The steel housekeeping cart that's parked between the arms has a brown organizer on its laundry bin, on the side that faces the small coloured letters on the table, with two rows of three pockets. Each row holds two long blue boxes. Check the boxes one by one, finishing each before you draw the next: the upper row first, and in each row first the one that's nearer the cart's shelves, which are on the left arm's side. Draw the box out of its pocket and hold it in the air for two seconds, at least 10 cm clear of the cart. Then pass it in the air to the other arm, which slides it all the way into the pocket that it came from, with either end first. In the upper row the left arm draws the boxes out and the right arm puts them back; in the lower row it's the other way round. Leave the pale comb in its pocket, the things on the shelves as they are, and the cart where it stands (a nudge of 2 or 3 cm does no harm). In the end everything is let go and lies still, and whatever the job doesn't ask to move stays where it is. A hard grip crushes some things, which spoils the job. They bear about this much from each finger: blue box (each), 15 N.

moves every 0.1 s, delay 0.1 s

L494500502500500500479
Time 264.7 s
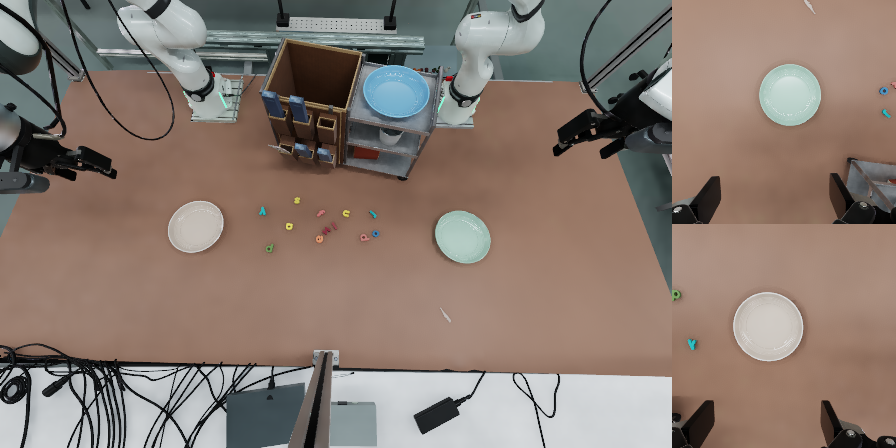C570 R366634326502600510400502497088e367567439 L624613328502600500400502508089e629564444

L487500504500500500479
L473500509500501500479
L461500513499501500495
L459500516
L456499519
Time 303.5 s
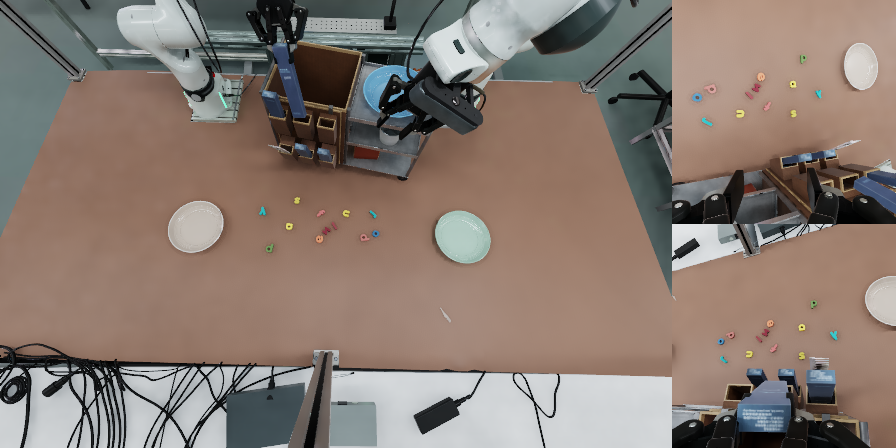C570 R472615394507587450404519520033e383578509 L531617346457590500412458521056e619564450

R505505506504498497500
R505505506504498497500
R504504505503497498500
R503502503502497499500
R502501501501497499500
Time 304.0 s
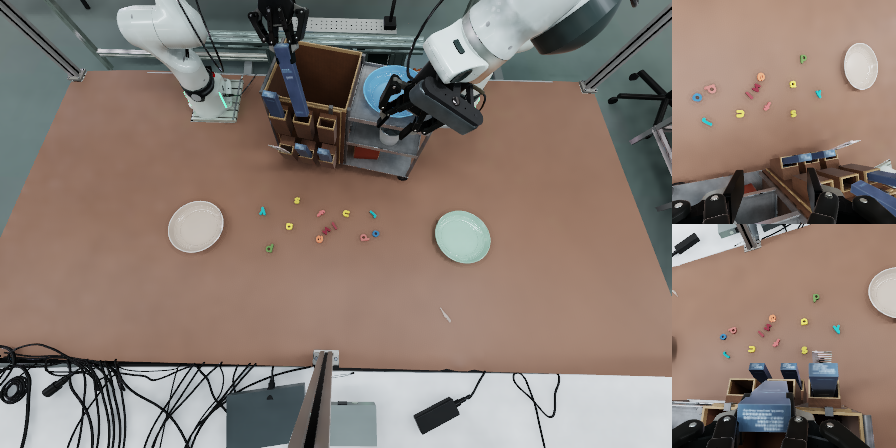C570 R473617395509588453404521521033e382578510 L531617346457590500412458521056e619564450

hold
hold
hold
hold
hold
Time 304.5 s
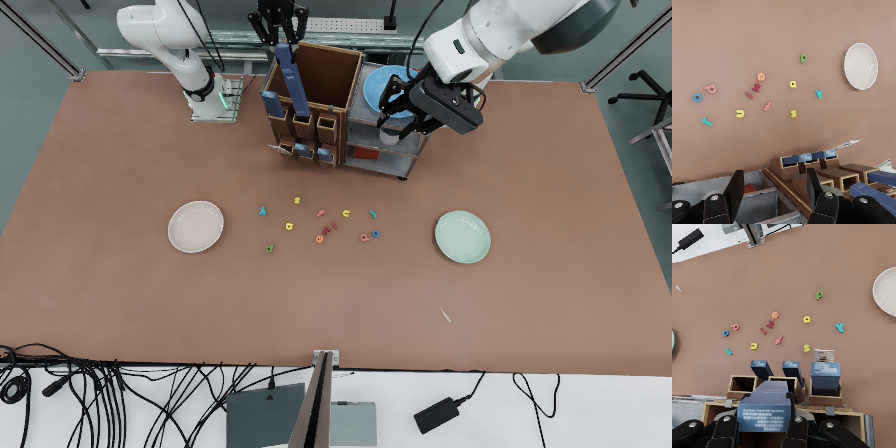C570 R473617395510588453404521519033e382578510 L531617346457590500412458521056e619564450

hold
R499501499
R498501498
R497503497
R497504497
R497506498
R498506499
R499506501
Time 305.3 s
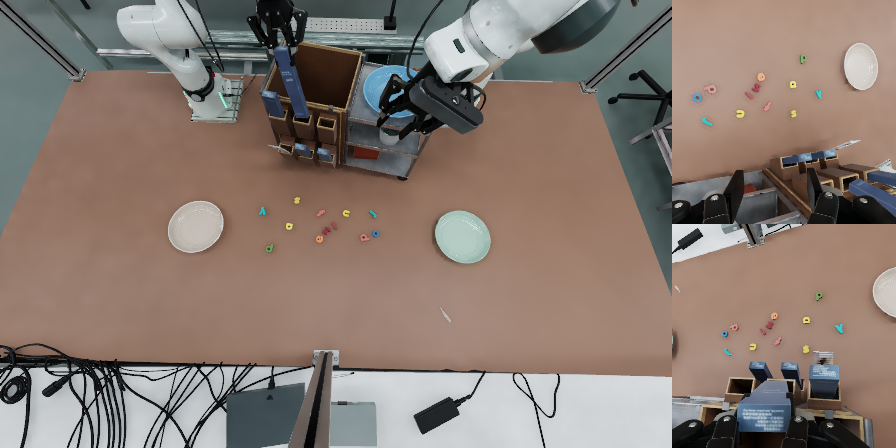C570 R472618394511588453404521518033e382578510 L531616346457590500412458521056e619564450

R499505502
R498503503
R496502504
R495500505
R495500505
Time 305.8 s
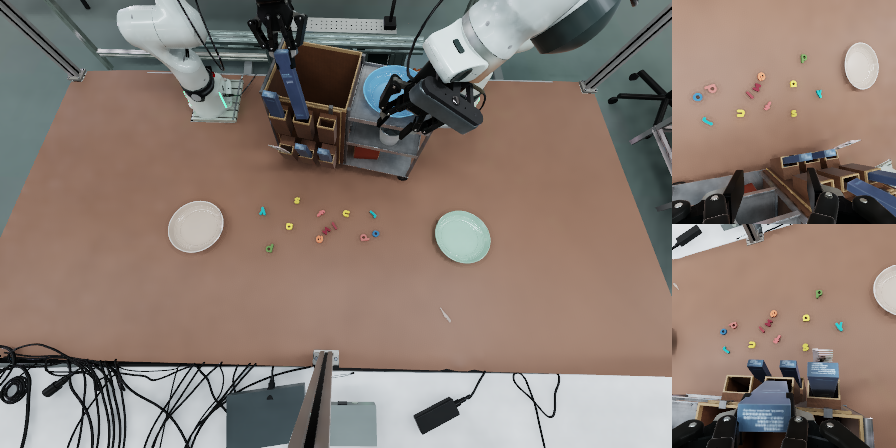C570 R472620395511588454404521518033e381578510 L531617346457590500412458521056e619564450

R495500504
R496500503
R497502501
R497504500
R498506499
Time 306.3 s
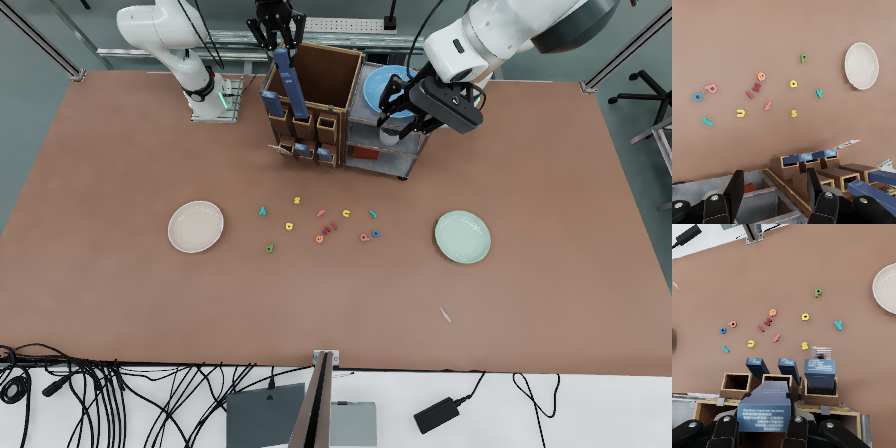C570 R471620396511588454404521518033e380579511 L531617346457590500412458521056e619564450

R498507499
R499507500
R500507500
R500505501
R500503501
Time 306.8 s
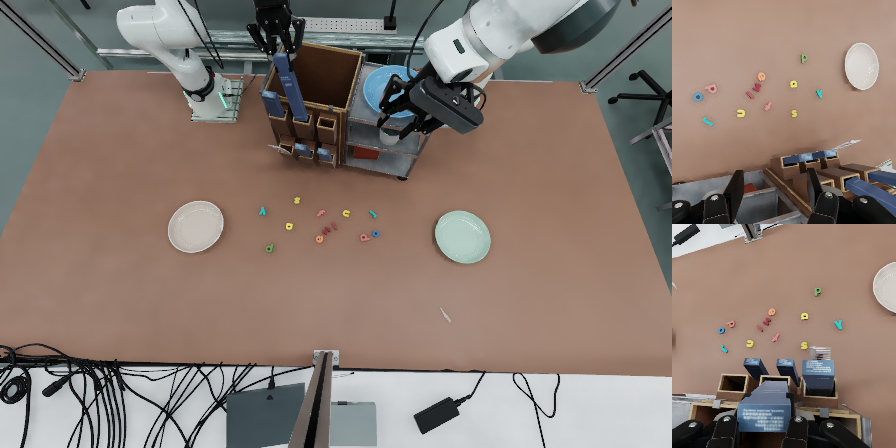C570 R471622395511588454404522518033e380579511 L531617346457590500412458521056e619564450

R500502501
hold
hold
hold
hold
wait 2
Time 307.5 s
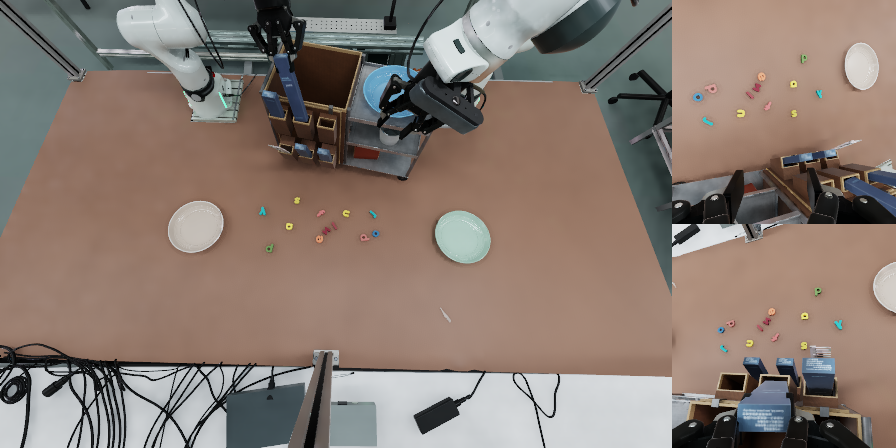C570 R471623396511588454404521518033e380579511 L531617346457590500412458521056e619564450

hold
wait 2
R500501497502501501500
R501502495504501501500
R504507489508501502500
R508512484513501504500
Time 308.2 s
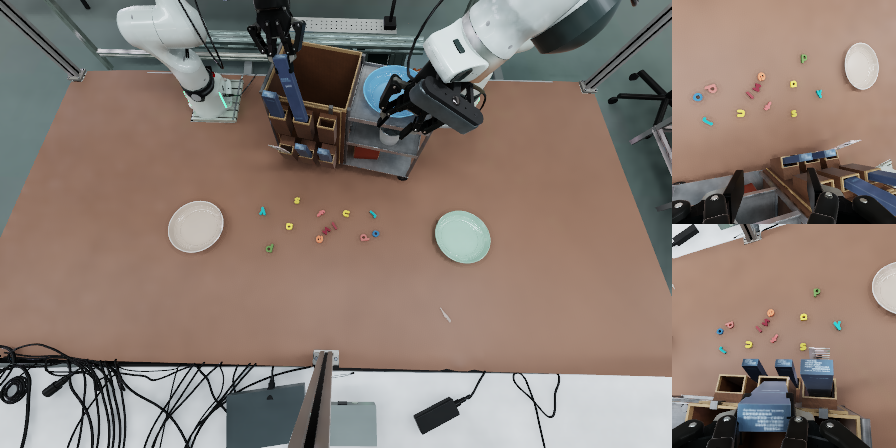C570 R470624395510588454404521519033e381579511 L531617346457590500412458521056e619564450

R513519482518500505500
R518523480522499505500
R519526480523498505500
R518525482522498505500
R515516487517497504500
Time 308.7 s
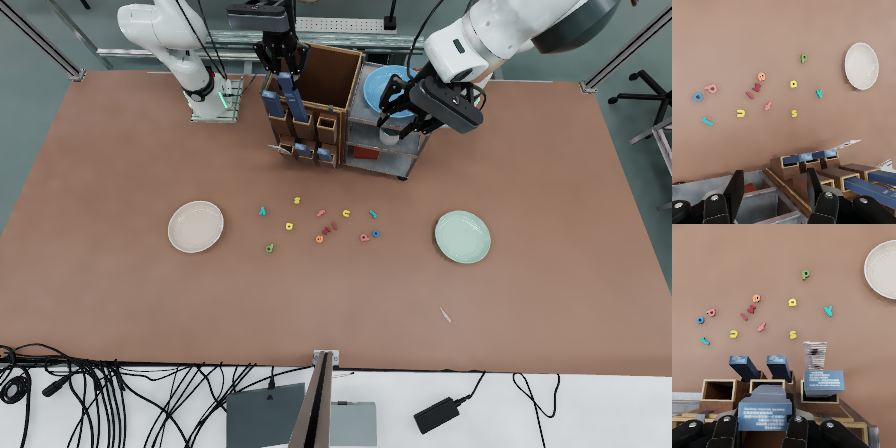C570 R472632389504595468404513525033e387574500 L531617346457590500412458521056e619564450

R512513490514497504500
R510509493511498504500
R509508495509498504500
R508507496507499504500
R507505496506500503500
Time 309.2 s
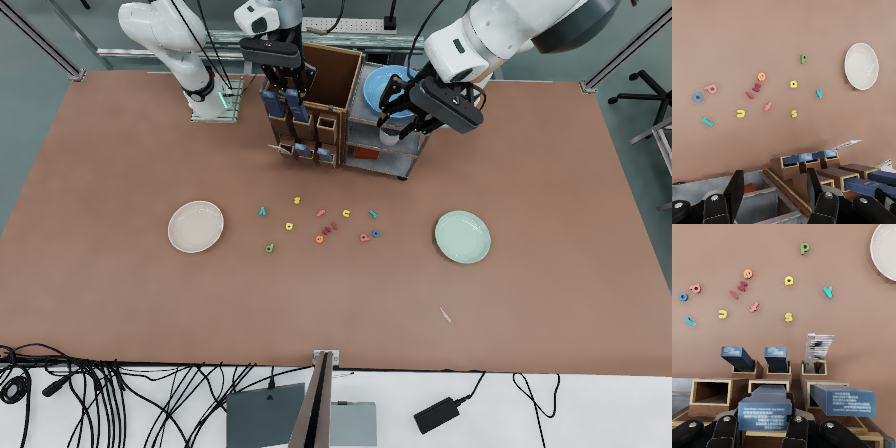C570 R475639386501598481403506523033e390569485 L531617346457590500412458521056e619564450

R506504496506500503500
R506502496505500503500
R506502496504500502500
R506502496504501502500
R504502498504501502500
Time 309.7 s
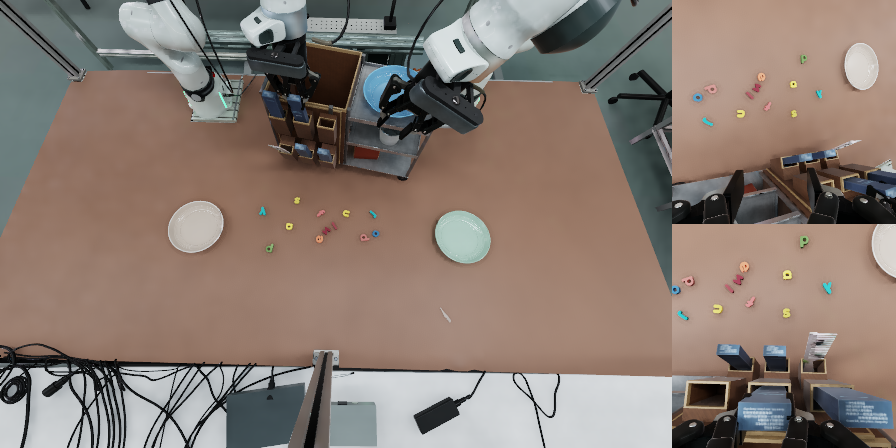C570 R476643386499599484403503522033e390568480 L531617346457590500412458521056e619564450

R504502499504501502500
R503501499504501502500
R502501499504501502523
R502500499504501501523
R502500499503500501523
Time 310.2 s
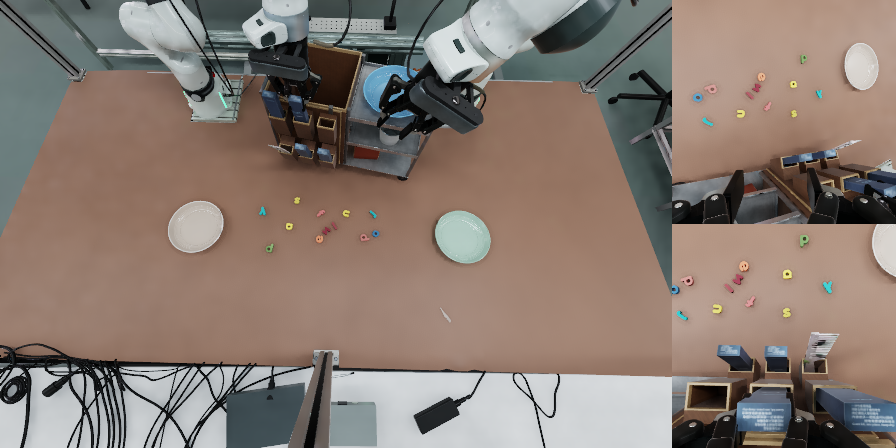C570 R476643386498599485403502523039e390568478 L531617346457590500412458521056e619564450

R503498498503500500511
R503498498
R503499500
R502501501
R501502502
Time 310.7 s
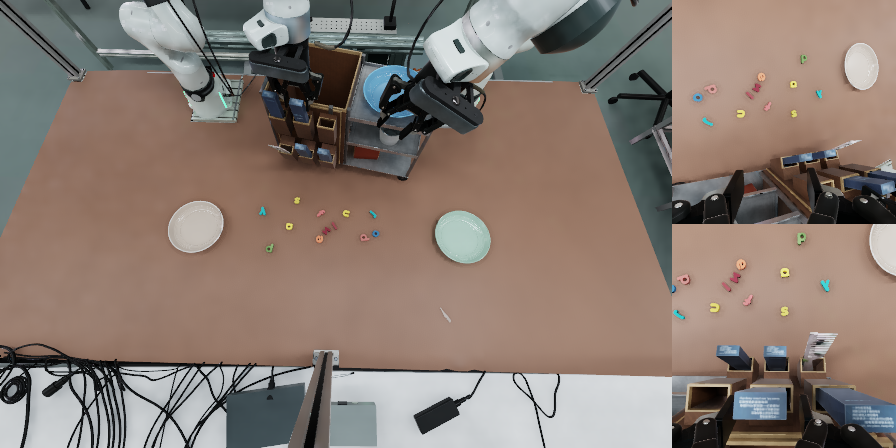C570 R477643385498599488403501523056e389567474 L531617346457590500412458521056e619564450

R500501502
hold
hold
R498499500
R497499499
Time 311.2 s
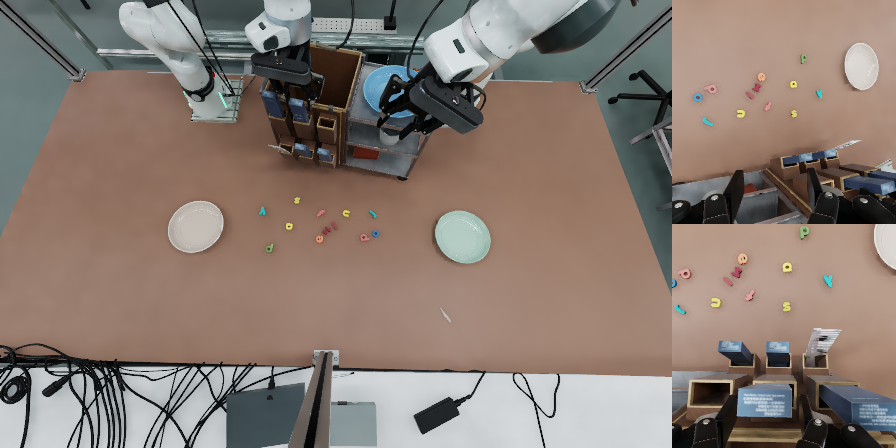C570 R477643386498599489403501523056e389566472 L531617346457590500412458521056e619564450

R497499498
R497500498
R497500499
R498500500
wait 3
R498501500
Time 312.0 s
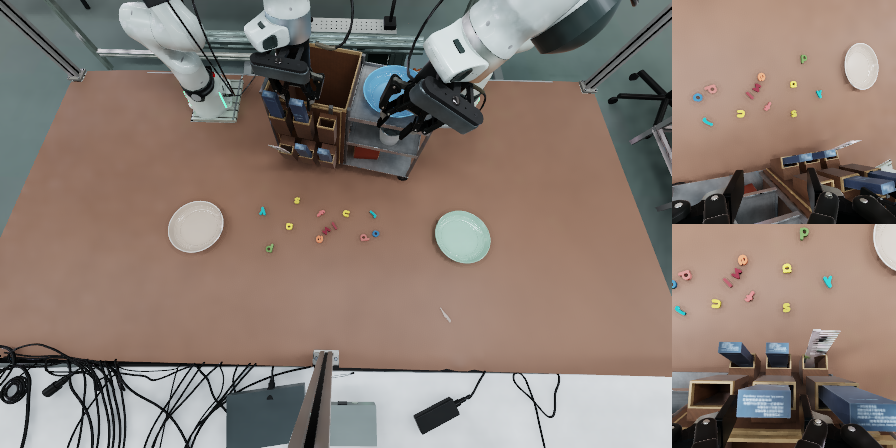C570 R477643385498599489403501523056e389566472 L531617346457590500412458521056e619564450

R498501500
R498502500
hold
hold
hold
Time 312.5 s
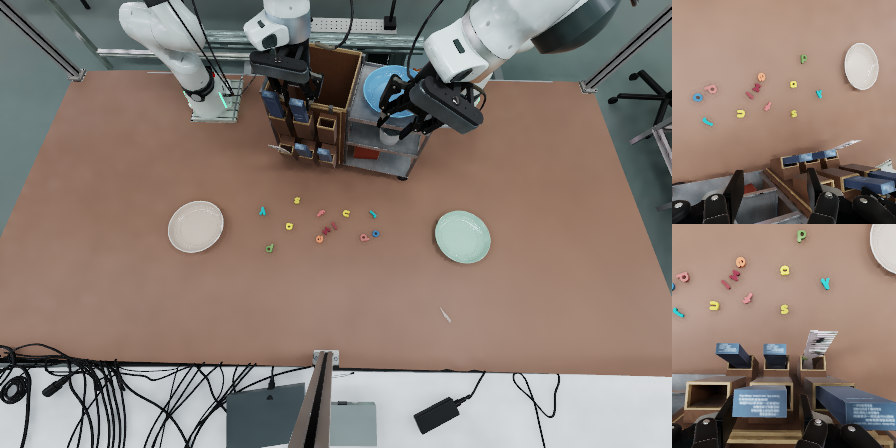C570 R476643386497599488403500523056e389567473 L531617346457590500412458521056e619564450

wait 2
R502495499
R502489498
R501481497
R501474496
R500466496
R500461496
R497456494500498497500
